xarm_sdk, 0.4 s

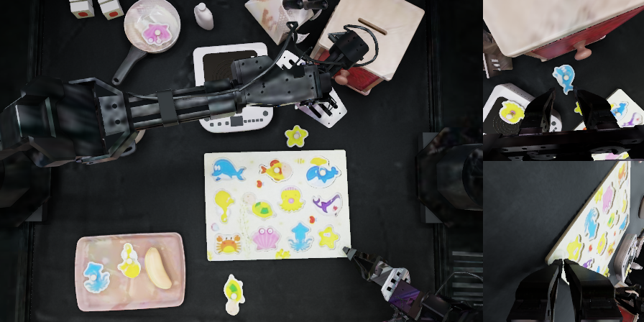R -152 -228 24, 39 63 -68, 36 57 74, 0. L 166 -140 44, 21 -22 -95, -71 -70 0, 33. Camera -12 3 677, 7 -2 -100, 1 -100 2
right.set_servo_cartesian([-152.1, -228.3, 23.8, 132.5, -0.4, 147.9])
right.set_gripper_position(0)
left.set_servo_cartesian([165.9, -139.7, 44.1, -179.9, -17.7, -45.6])
left.set_gripper_position(512)

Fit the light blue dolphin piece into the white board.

right.set_servo_cartesian([-148.4, -233.5, 17.2, 133.8, 0.7, 147.4])
left.set_servo_cartesian([168.2, -143.3, 49.7, -180.0, -18.6, -45.4])
left.set_gripper_position(522)
